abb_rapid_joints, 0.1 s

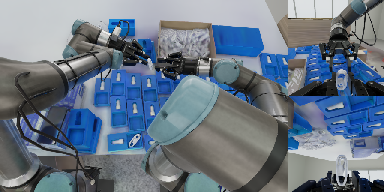R joints 55 -87 123 -83 -24 -136, 491 -118 219, 29 91 -30, -95 31 0, 42. L joints 73 -66 106 -128 -163 -88, 509 -60 229, -30 -90 -30, -95 32 0, 26. Camera 24 -38 849, 44 -2 -90, -1 -100 1
T_ROB_R: MoveAbsJ [54.5,-87.2,123.4,-82.9,-24.5,-135.9], vmax, fine, tool0;
T_ROB_R: g_MoveTo 42.0;
T_ROB_L: MoveAbsJ [72.6,-65.7,105.7,-127.8,-162.5,-87.5], vmax, fine, tool0;
T_ROB_L: g_MoveTo 25.9;

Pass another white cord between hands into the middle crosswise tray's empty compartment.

T_ROB_R: MoveAbsJ [57.6,-86.6,125.8,-91.7,-22.2,-129.7], vmax, fine, tool0;
T_ROB_L: g_MoveTo 0.1;
